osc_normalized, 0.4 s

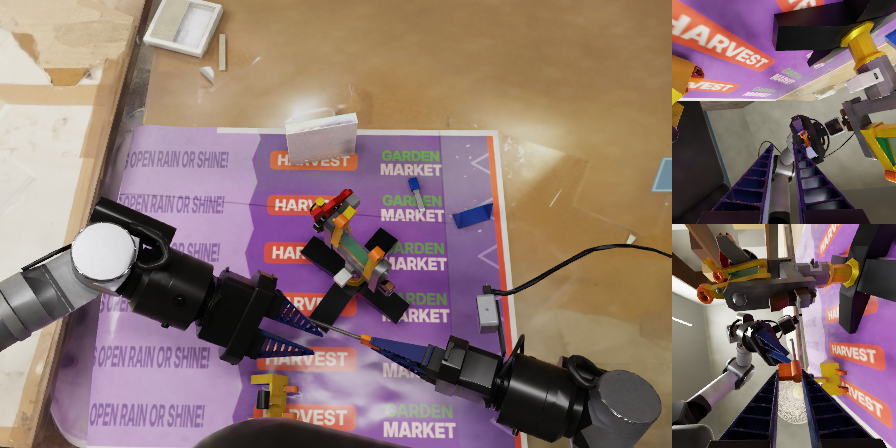R 262 -37 136, 21 97 -15, -7 -14 -99, 27. L 248 51 125, -7 -88 -46, 91 -25 34, 25. Camera 153 -4 862, 34 7 -94, 21 -98 0

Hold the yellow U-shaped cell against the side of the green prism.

[0.013, -0.114, 0.085, 0.183, 0.375, -0.125, 1.00, -0.057, 0.076, -0.057, 0.075, -0.138, -0.251, 0.50]
